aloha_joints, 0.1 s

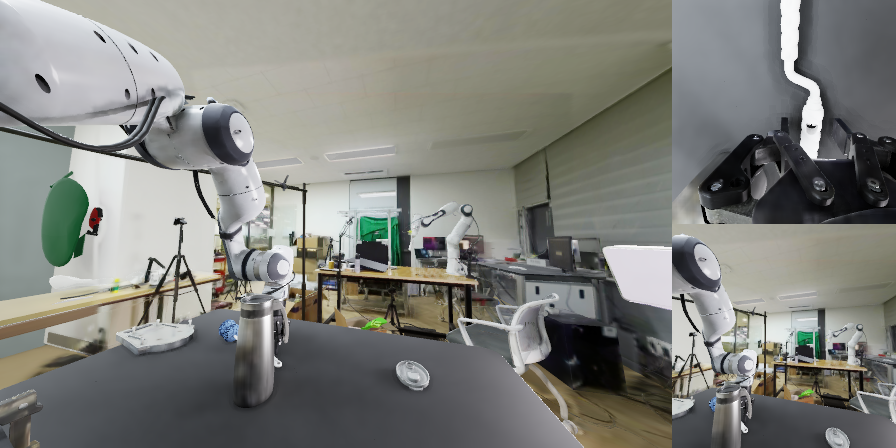R joints 15 58 -2 -89 4 135 115, 600 151 18, -21 -2 -98, 94 -26 -20, 52. Camera 78 -322 382, 91 41 8, 41 -91 1
[0.264, 1.012, -0.027, -1.553, 0.077, 2.349, 2.006, 0.59]

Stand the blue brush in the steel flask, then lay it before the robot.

[0.263, 1.013, -0.023, -1.555, 0.081, 2.357, 2.005, 0.59]
